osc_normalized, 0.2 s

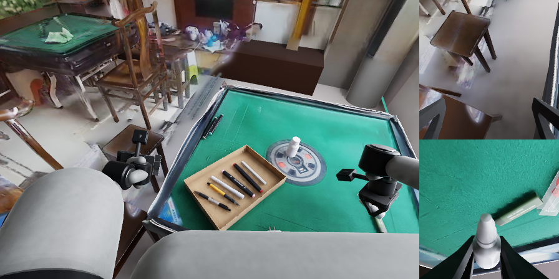R 347 -421 82, -26 -21 -94, 62 -79 1, 24. L 517 312 102, 74 14 -66, 1 -98 -20, 89. Base. Camera 59 57 677, 70 2 -72, 2 -100 -1

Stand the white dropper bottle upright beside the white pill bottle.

[0.079, 0.051, 0.008, 0.109, -0.114, -0.048, 1.00, 0.000, 0.000, 0.000, 0.000, 0.000, 0.000, -0.98, 0.000, 0.000, 0.000]
